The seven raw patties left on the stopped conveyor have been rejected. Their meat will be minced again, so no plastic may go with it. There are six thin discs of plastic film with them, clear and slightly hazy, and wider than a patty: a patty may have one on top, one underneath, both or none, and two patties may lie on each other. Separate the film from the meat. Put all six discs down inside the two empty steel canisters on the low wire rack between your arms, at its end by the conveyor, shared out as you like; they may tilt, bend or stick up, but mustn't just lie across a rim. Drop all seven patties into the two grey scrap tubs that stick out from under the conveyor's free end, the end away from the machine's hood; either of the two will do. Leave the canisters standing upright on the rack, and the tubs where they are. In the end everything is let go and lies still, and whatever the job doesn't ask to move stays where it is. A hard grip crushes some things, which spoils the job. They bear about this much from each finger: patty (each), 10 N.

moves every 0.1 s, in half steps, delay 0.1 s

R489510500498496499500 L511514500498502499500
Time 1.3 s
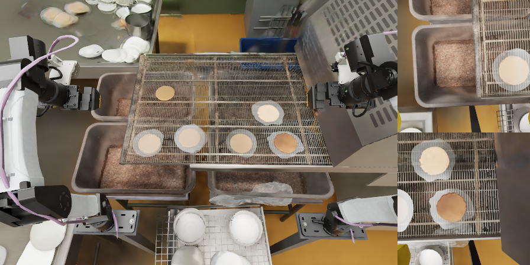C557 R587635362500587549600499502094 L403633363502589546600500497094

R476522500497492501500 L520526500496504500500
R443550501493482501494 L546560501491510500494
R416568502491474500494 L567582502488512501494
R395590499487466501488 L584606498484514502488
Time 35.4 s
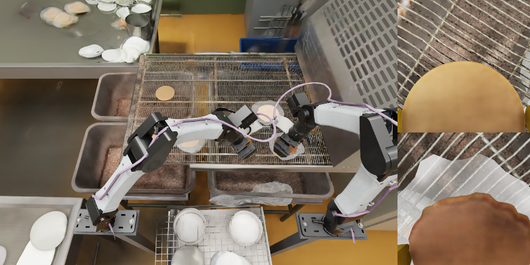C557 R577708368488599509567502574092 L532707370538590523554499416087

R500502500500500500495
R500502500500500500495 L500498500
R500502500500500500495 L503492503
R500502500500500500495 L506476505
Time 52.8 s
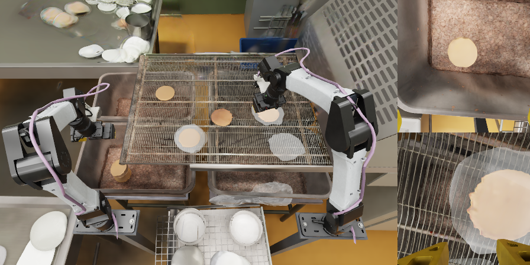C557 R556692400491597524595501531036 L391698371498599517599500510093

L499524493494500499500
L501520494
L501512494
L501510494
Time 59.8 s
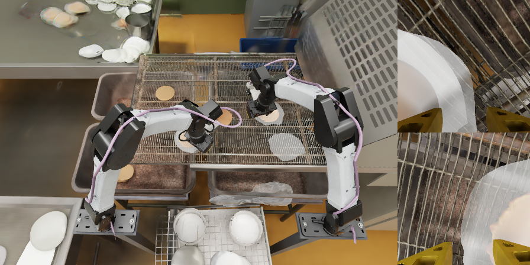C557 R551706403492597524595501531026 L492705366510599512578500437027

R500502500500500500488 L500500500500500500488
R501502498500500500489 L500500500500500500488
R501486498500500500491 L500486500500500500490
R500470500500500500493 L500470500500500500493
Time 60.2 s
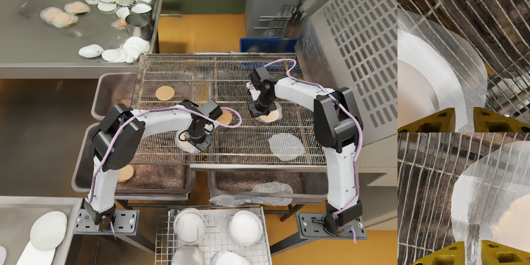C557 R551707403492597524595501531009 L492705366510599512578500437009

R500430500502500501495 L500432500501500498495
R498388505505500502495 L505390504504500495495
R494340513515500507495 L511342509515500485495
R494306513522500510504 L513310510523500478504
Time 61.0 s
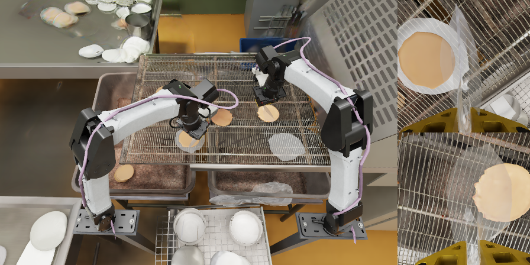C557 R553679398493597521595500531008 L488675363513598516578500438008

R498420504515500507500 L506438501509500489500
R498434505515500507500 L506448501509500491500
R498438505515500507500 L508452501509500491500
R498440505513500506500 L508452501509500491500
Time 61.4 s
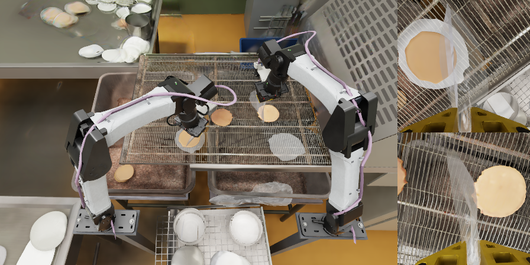C557 R553676398493597521595500531008 L487673363513598517578500438008

R498440504513500506500 L508452501509500491500
R498440505515500507500 L508452501509500491500
R498450504513500506500 L506460501508500493500
R499462502509500504500 L502474501504500495500
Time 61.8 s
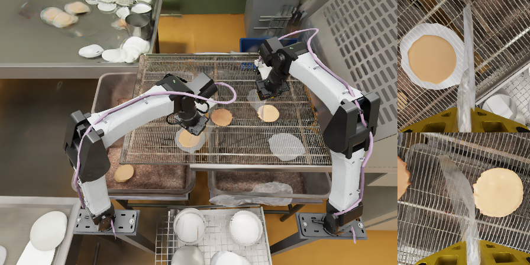C557 R553671398491596525595501531008 L488668364516597520578500438008

R499480502 L500492500
hold
R501506498
R501506498
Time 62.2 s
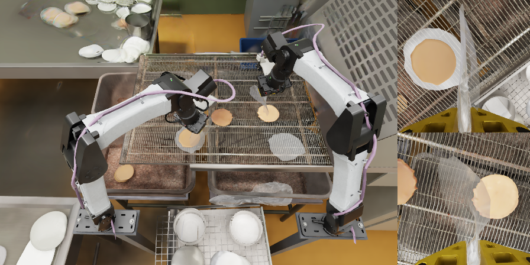C557 R553668399490596528595501531008 L488667364517596521578499438008

R500506500
R500506500
R500506500
R500506500
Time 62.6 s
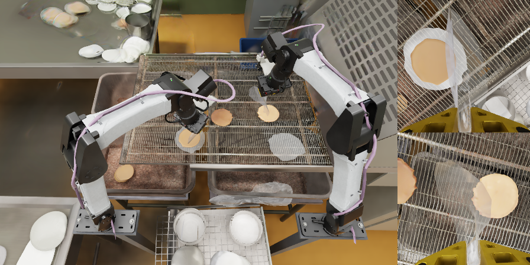C557 R553668399490596528595501531008 L488667364517596521578499438008

R500506500
R500504500
R500504500
R500504500
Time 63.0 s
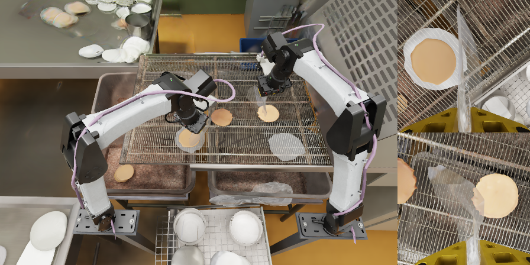C557 R553668399490596528595501531008 L488667364517596521578499438008

R500504500
R500504500
R500504500
R500504500
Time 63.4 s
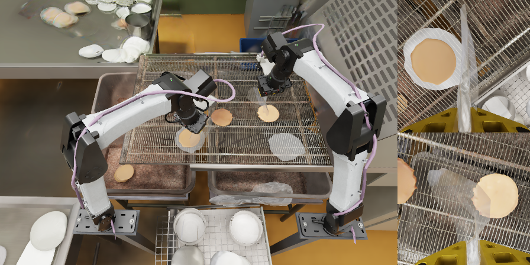C557 R553668399490596528595501531008 L488667364517596521578499438008

R500504500
R500504500
R500504500
R500504500
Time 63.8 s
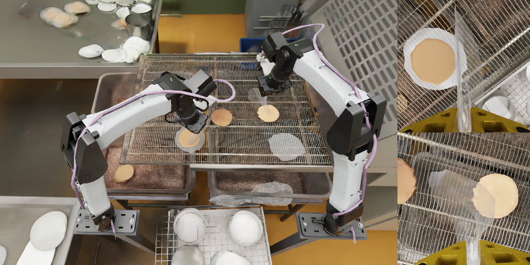C557 R553668399490596528595501531008 L488667364517596521578499438008

hold
hold
hold
hold
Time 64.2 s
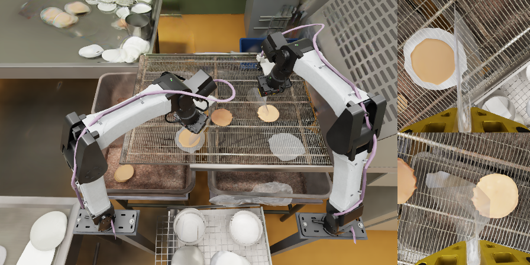C557 R553668399490596528595501531008 L488667364517596521578499438008

hold
hold
hold
hold
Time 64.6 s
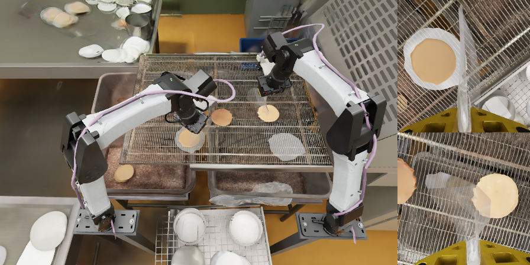C557 R553668399490596528595501531008 L488667364517596521578499438008

hold
hold
hold
hold
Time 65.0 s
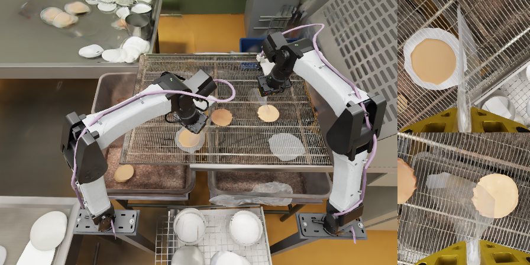C557 R553668399490596528595501531008 L488667364517596521578499438008

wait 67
R498500486500496500500 L498500486500504500500
R494502469500494500500 L493502471500506500500
R488496429502484501500 L482504428500516500500
R481472395507476503500 L471498393502524496500
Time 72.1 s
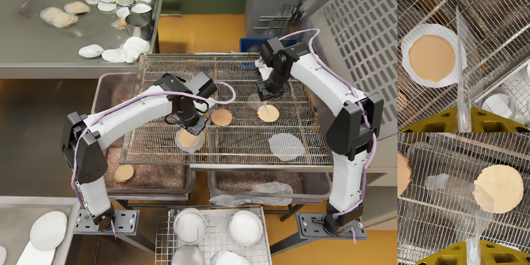C557 R553674395492597522595501532008 L487669361515597519578500437008

R477450367513468506500 L467484364505532494500
R473446356516464509500 L464482355506536492500
R474460348512462508500 L462502351505540494500
R475474346508462506500 L461520353502540495500
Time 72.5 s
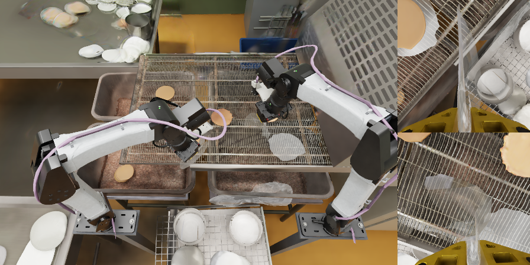C557 R550673372489597521588500547008 L482669339519597516565500424008

R474478348507464508500 L461548362502542496500
R473480350507464508500 L464568370502542496500
R475482351507466510500 L470600401501542498500
R477488351507470510500 L475624425501540498500
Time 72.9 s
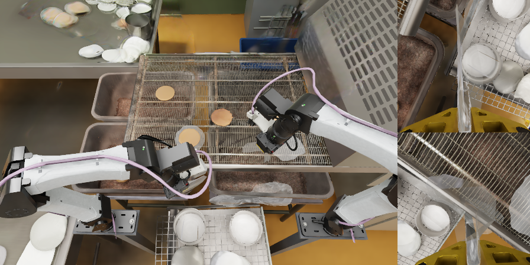C557 R544672342482597518573500569008 L477680313525596511541499409008

R480506353506470507500 L478644455499538502500
R483520357504470506500 L478652470500540504500
R487552373504468506500 L482652481499538506500
R485574388503468508500 L477656483499538508500
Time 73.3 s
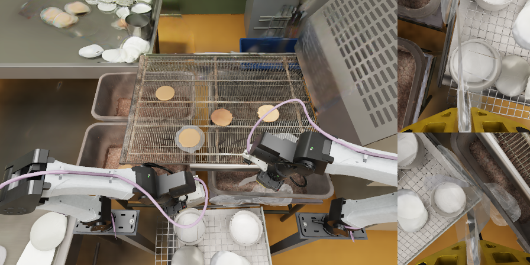C557 R540678316478596514554500584008 L477705309529595508524500403008

R493604418502468505500 L476636496497530507500
R498622442502468505500 L471618507497522507500
R503636469501468503500 L475600506498512505500
R509646480501464498500 L478592499498510505500
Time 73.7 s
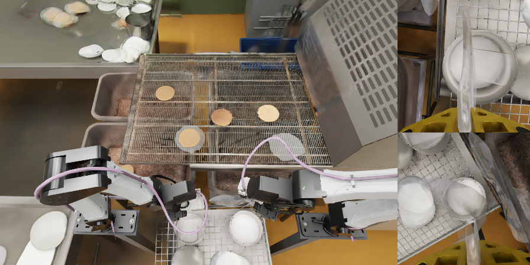C557 R538696305471595511540501592008 L476724310529596505514501401008

R512652483500460496500 L480586487498506505500
R514652484498456495500 L482582481498504505500
R514640484496464494500 L483570464498502505500
R514630482496472494500 L487560450
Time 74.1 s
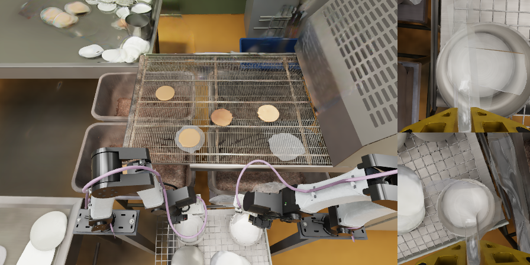C557 R538726303470595507521499598008 L476741308528596503511500401008

R510614483497482497500 L493544438
R507606479497488497500 L496534435
R504582467497494497500 L505526434500492500500
R497564453496496498500 L513524436502490496500
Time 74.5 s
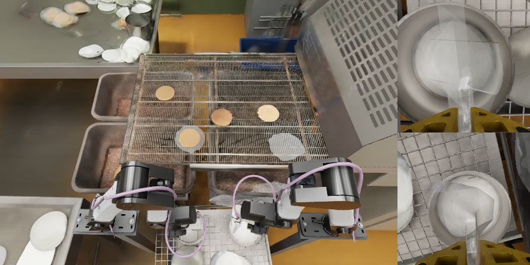C557 R540746300472596505514499599008 L474748295525597500506499400008

R482544448 L519528458502488495500
R470538449498504505500 L517536477502486495500
R465538465499506508500 L512532503502488496500
R466540478500508509500 L510526516503490497500
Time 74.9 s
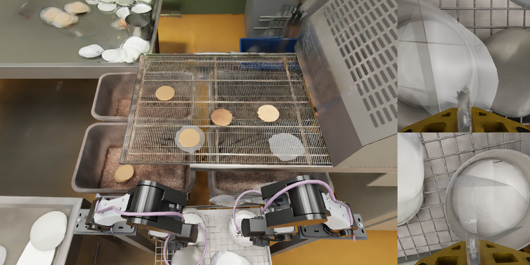C557 R540754291474596502510501599008 L476754289525597500509498400008

R474542495501508507500 L509512513503494497500
R477540503499506506500 L508504510503496497500
R477540507499504506500 L509498509502496495529
R476538509499504506500 L509498509502496495529
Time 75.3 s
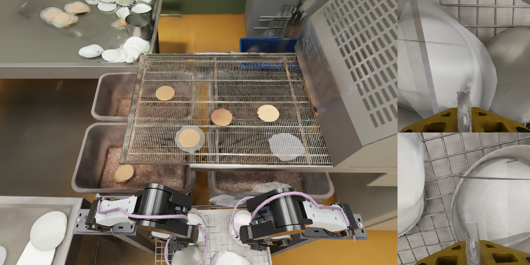C557 R540761290474596503512500599008 L476756289525597501509498400014

R476534509499502506500 L507498510503496497516
R475530511499502506500 L504498511
R476516509499502506500 L505498509
R477506507499500506500 L504498506
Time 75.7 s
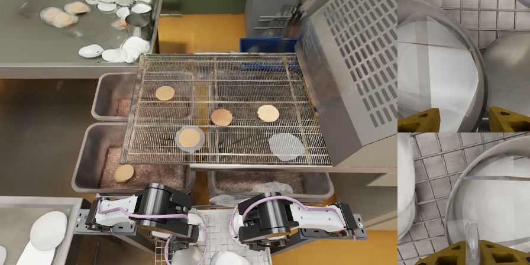C557 R541768291474597503513500599008 L477756290526597502510499400036

R474498504499500508528 L504498502
R474498504499500508528
R476498505499500506516
R476498505499500506500
